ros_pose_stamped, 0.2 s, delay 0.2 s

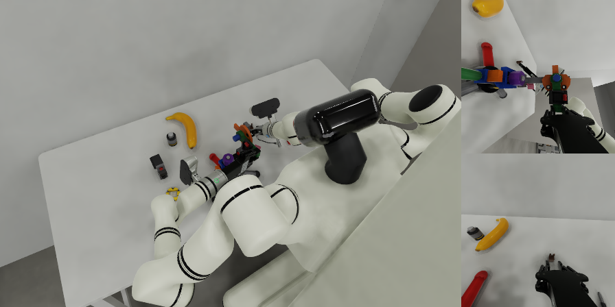R 454 -111 40, 67 -3 -74, -3 -100 1, 27. L 261 21 217, 24 -96 -17, 3 -17 99, 22. Camera -176 348 1035, 48 -27 -83, -49 -87 0
right_pose: {position: {x: 0.4545, y: -0.1114, z: 0.0396}, orientation: {x: 0.933, y: -0.014, z: 0.359, w: 0.008}}
right_gripper: {position: 0.0265}
left_pose: {position: {x: 0.2614, y: 0.0209, z: 0.2167}, orientation: {x: 0.759, y: 0.090, z: 0.082, w: 0.640}}
left_gripper: {position: 0.0222}

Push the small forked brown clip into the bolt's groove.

right_pose: {position: {x: 0.4597, y: -0.1112, z: 0.0333}, orientation: {x: 0.933, y: -0.014, z: 0.359, w: 0.007}}
right_gripper: {position: 0.0269}
left_pose: {position: {x: 0.2614, y: 0.0209, z: 0.2167}, orientation: {x: 0.759, y: 0.089, z: 0.082, w: 0.639}}
left_gripper: {position: 0.0000}
